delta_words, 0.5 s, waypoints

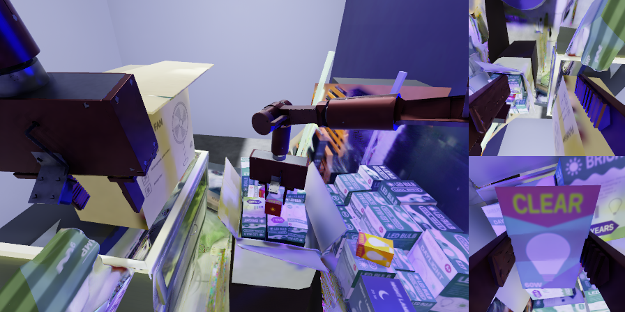R 130 476 546, 4 100 7, -93 1 36, 47. L -163 192 219, 2 97 26, -100 0 6, 68. Base. Camera 781, 0 51 86, 100 0 0

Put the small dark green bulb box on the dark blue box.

R right 1 up 62 near 78 tipaway 0 close 2 L right 0 open 1
